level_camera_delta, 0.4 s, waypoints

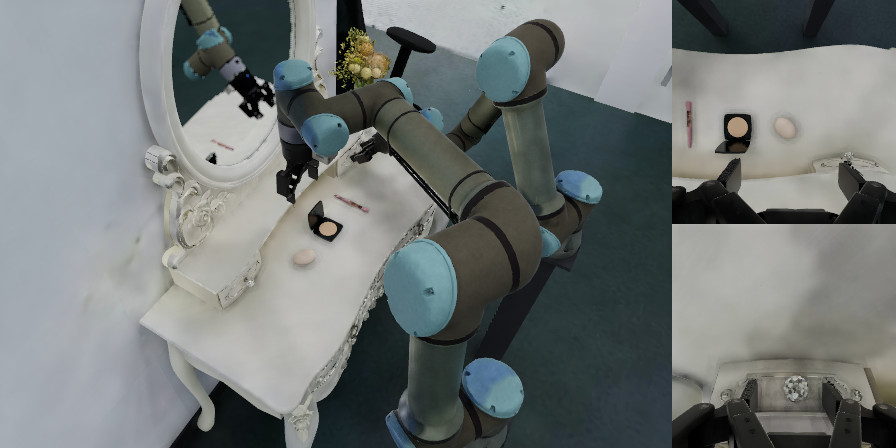R 78 1111 1206, -60 71 37, -52 0 -85, 61. L -73 872 819, 1 100 -1, -52 0 -85, 87. Camera 1158, 1 77 64, 100 -1 0

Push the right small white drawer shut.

R496501502500500500499 L500500500500500500501
